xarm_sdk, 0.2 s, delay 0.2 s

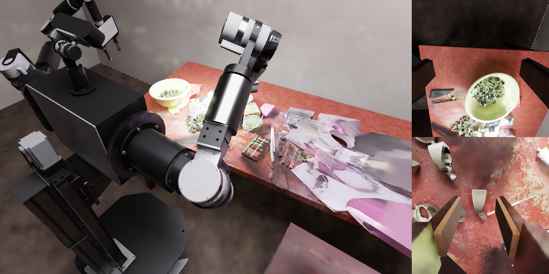R 457 -234 50, 0 0 -100, 91 -42 0, 30. L 426 455 314, 21 3 -98, 96 19 21, 74. Camera -273 -624 872, 58 41 -70, 58 -82 0
right.set_servo_cartesian([456.7, -234.2, 49.7, 179.8, -0.1, 65.1])
right.set_gripper_position(346)
left.set_servo_cartesian([426.5, 455.2, 313.8, 167.9, 0.5, 101.3])
left.set_gripper_position(846)

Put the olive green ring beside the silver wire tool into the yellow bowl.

right.set_servo_cartesian([456.3, -234.7, 28.2, 179.8, -0.1, 65.2])
right.set_gripper_position(330)
left.set_servo_cartesian([426.4, 455.1, 313.5, 167.9, 0.5, 101.3])
left.set_gripper_position(845)
